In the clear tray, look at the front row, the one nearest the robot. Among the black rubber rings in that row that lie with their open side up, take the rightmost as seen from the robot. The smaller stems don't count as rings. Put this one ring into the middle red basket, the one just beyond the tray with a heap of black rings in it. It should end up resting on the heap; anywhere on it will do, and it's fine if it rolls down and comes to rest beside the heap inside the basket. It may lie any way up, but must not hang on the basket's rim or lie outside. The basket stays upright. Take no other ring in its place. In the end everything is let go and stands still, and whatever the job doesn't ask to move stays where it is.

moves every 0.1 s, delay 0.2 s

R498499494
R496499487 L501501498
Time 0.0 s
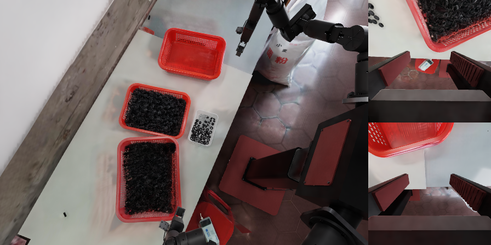C576 R574772416501600500544500590087e625740420 L490768207498600503538498592086e516741165

R495499485500499500500 L501501498
R495498485e498494505
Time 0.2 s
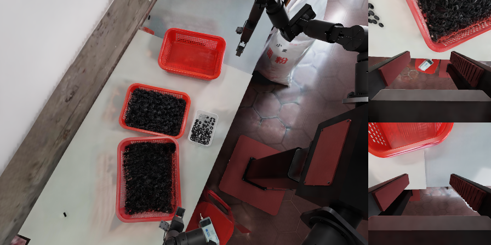C576 R573772415501600500545499590087e624740419 L490768207498600503538498592086e516741165

R496498488499499500500e500492509
R496499490
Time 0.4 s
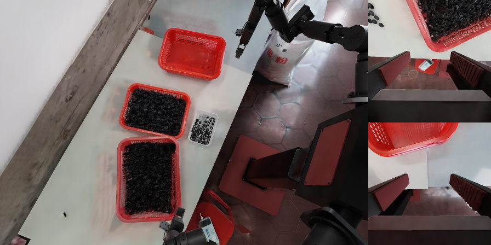C576 R573772412501600500545499590087e624740419 L490768207498600503538498592086e516741165

R496499487500499500500
R495498485
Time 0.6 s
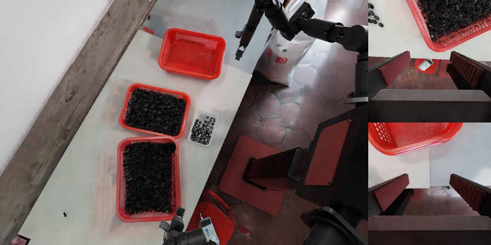C576 R572771410501600500543499590087e623738420 L490768207498600503538498592086e516741165

R495498485e496492505
R494499484500499500500e497490508
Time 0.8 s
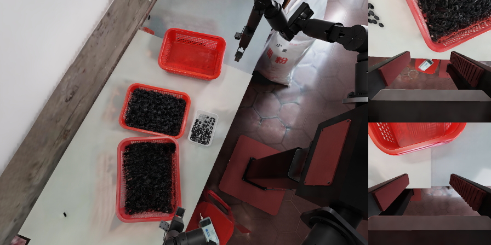C576 R571771407500600500543500590087e622738420 L490768207498600503538498592086e516741165

R495498486
R496498486
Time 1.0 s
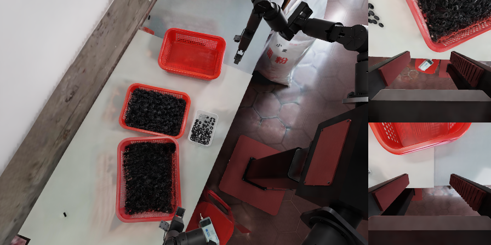C576 R570771404501600500544499590087e622737420 L490768207498600503538498592086e516741165

R496499488499499500500
R496499488e497491507
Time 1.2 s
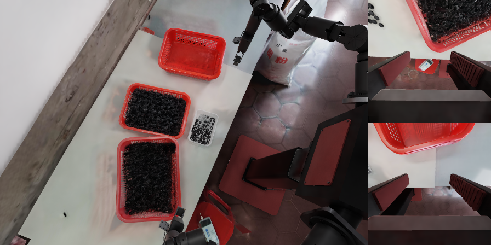C576 R569771402501600501543499591087e621736420 L490768207498600503538498592086e516741165

R495499487e496488508
R496499487500498499500
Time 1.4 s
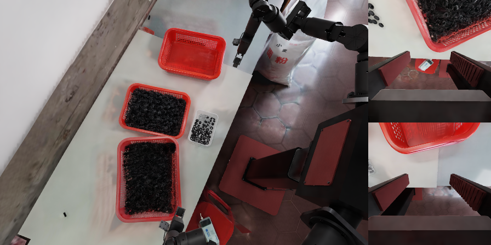C576 R568771398500600500543500590087e620735420 L490768207498600503538498592086e516741165

R495499486
R495498485
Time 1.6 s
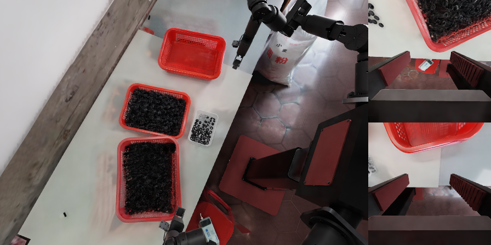C576 R567770396501600500541500591087e619733421 L490768207498600503538498592086e516741165

R495498485500499500500e494490503
R495499485e495488506
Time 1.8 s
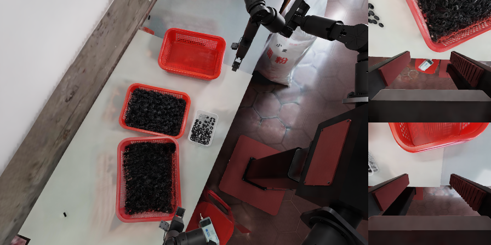C576 R566770394501600500541500591087e618733420 L490768207498600503538498592086e516741165

R497499490
R496499489
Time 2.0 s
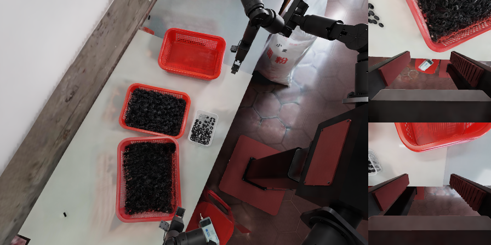C576 R566770391501600500541500591087e616732420 L490768207498600503538498592086e516741165

R495499487
R495499485500499500500e493492500
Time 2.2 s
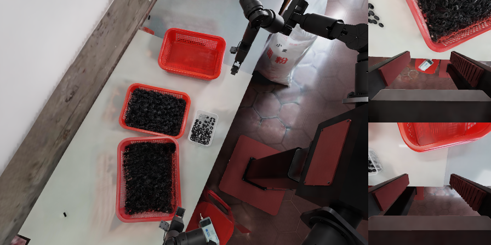C576 R565770388501600500540499592087e615730420 L490768207498600503538498592086e516741165

R495499485e493490502
R495499486
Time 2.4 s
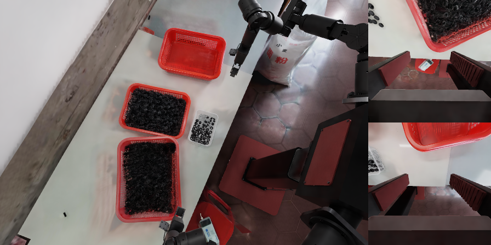C576 R564770386501600500540500591087e614730419 L490768207498600503538498592086e516741165

R495499486500499500500
R495499485
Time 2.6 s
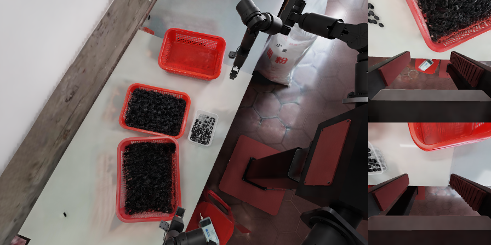C576 R563770383501600500540499592087e612728419 L490768207498600503538498592086e516741165

R496499488e494493500
R496499488500499500460e494491501
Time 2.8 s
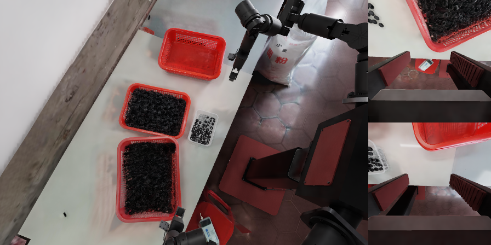C576 R562770380501600500539499592087e611728418 L490768207498600503538498592086e516741165

R495499488500498500460
R495500486500499500460
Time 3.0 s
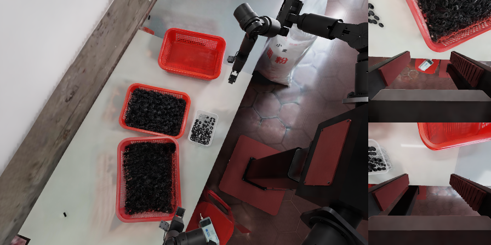C576 R561770378500600501539499592079e610727417 L490768207498600503538498592086e516741165

R495500486500500500465
R495500485500499500484
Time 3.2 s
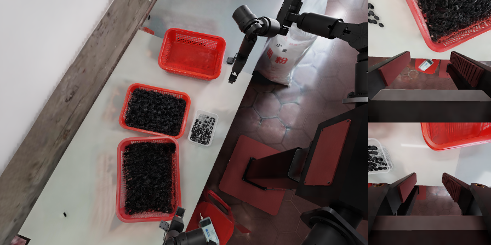C576 R560770375500600500538500592040e608726416 L490768207498600503538498592086e516741165

R495499485e491494494
R495499485e492493495
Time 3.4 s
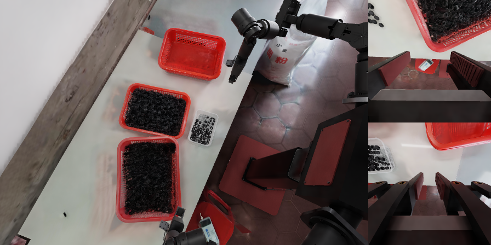C576 R560770373500600500538500593025e607726415 L490768207498600503538498592086e516741165

R496499489
R496500489
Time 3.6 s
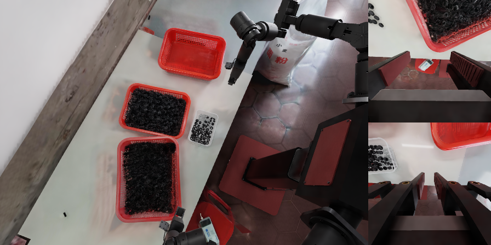C576 R558770370500600500538500593022e606725413 L490768207498600503538498592086e516741165

R496500487
R495500485500499500500
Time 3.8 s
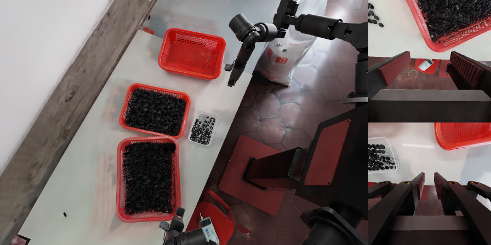C576 R558770368500600500537500593022e604724412 L490768207498600503538498592086e516741165

R495500485
R495501485
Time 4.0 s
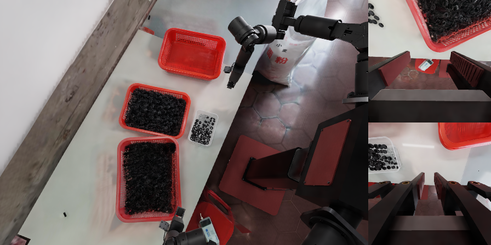C576 R557770364500600500537500593022e603725410 L490768207498600503538498592086e516741165

R495501485
R495500485500499499500e492495492
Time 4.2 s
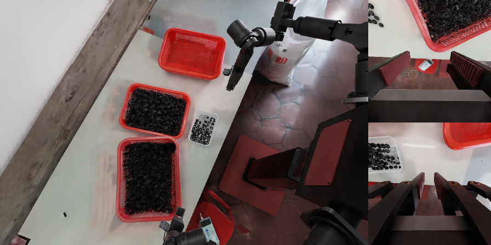C576 R556771362500600500537500593022e602725408 L490768207498600503538498592086e516741165

R496500488e494495495
R496500489
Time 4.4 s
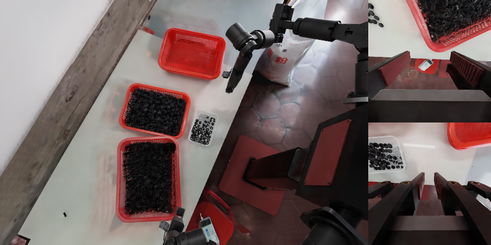C576 R554771359500600500536499593022e600724406 L490768207498600503538498592086e516741165

R496501487
R495501485500499500500
